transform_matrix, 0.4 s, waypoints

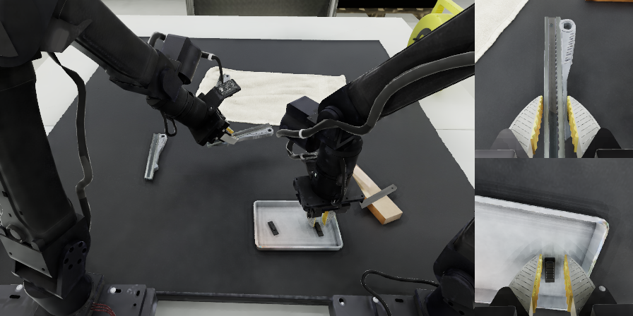R 175 -117 19, -1 -1 -100, 22 -97 0, 18. L 341 57 77, 31 -60 -74, -89 -46 0, 22. Camera -185 19 509, 73 3 -69, 4 -100 0
right matrix: 0.974 0.224 -0.010 0.175 0.224 -0.975 -0.007 -0.117 -0.011 0.005 -1.000 0.019; gripper: 0.018
left matrix: 0.338 -0.890 0.306 0.341 -0.660 -0.456 -0.597 0.057 0.671 0.000 -0.742 0.077; gripper: 0.022

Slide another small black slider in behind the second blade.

right matrix: 0.975 0.223 -0.010 0.175 0.223 -0.975 -0.007 -0.117 -0.011 0.005 -1.000 0.018; gripper: 0.000
left matrix: 0.337 -0.891 0.305 0.341 -0.660 -0.455 -0.598 0.057 0.671 0.000 -0.741 0.077; gripper: 0.000
